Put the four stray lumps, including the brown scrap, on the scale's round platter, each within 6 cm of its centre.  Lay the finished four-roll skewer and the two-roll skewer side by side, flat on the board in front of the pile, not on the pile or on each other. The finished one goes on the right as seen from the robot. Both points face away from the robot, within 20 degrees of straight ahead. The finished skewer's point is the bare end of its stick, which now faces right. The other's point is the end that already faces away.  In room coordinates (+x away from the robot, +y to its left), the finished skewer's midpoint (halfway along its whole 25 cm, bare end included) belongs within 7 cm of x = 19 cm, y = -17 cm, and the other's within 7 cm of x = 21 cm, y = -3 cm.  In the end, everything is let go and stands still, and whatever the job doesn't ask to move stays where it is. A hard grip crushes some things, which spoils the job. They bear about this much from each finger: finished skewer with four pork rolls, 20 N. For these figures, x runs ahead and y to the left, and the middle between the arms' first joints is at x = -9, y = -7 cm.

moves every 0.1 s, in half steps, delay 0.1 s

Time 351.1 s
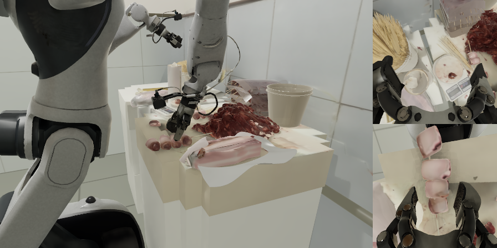C520 R493583436458591492477498597067e516461393 L501515560579561505503504400115e389522543

R536442496503504499500 L473548452508520515495
R538452479505510498500 L477544454507518513491
R543460461510516498500 L479544453507520513492e469470516
R545460451511520501500 L477544452507520513495e468460522
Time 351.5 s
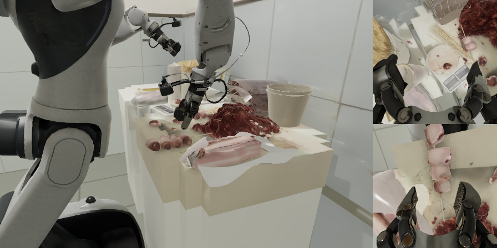C520 R501571432459591498483494598067e515453385 L496524549573569496486509401103e381516546

R532472469506514501500 L482530470504514509500
R532474469507514499500 L484530469503514511491
R535468459509516500500 L482536461505518512491
R546462450509522500500 L477542452507520513495e488470519
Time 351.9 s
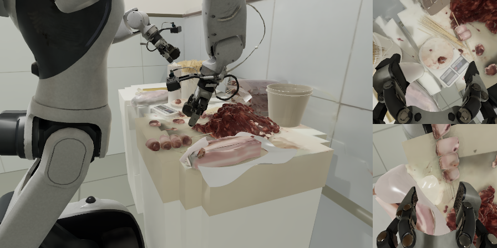C520 R507566425458591507492489599067e513449374 L493530543567574491476511404097e377511549

R532474469507514499500 L485528468504512509500e490468520
R530474468507514499500e480496442 L484530469504514509492
R535466459508516502500e474496433 L481536459505520512492
R545462451511520501500 L477542452506522514494
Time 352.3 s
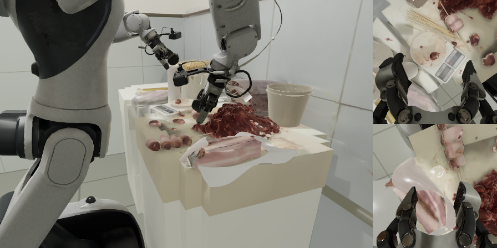C520 R513560418459590516503484599067e509446362 L490537535561578487464512408089e376507552

R533476472507514499500 L487524473505512507500
R524484481505510498500 L486526470505514507492e504478518
R521480477504510500500 L478538455507520513492e511474522
R525480474504510500500 L477540457507520513495
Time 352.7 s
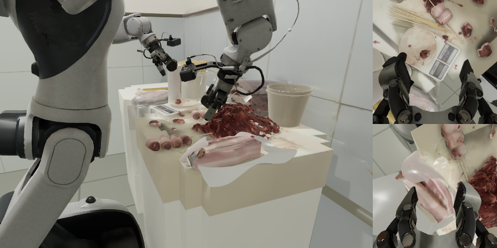C520 R519555411460588525513479597067e505446353 L485545526551584483450513414080e378504554

R516488486503506499500 L478538455507522513491
R506496497 L477542450508524515492
L481538454505520512495
L482538452506520510493e528504508
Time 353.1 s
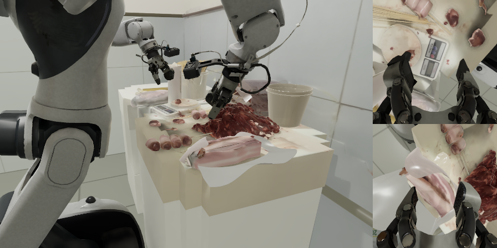C520 R521554409461588527516478596067e503446350 L481552518541589480438512422072e382504556

L478544450507522513493e532506508
L477540452507522513500
L480540451505520512500
L479542449504522513500
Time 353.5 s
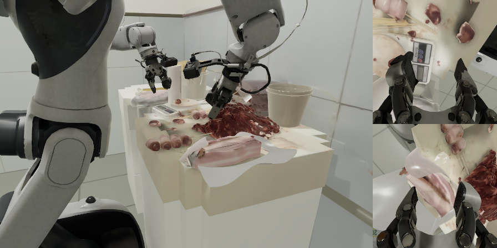C520 R521554409461588527516478596067e503446350 L477560509530593480426509433065e387507556

L479542449504520513500e541514499
L483536455506518510500e543504504
L483532464507518508500
L485528468504514509500
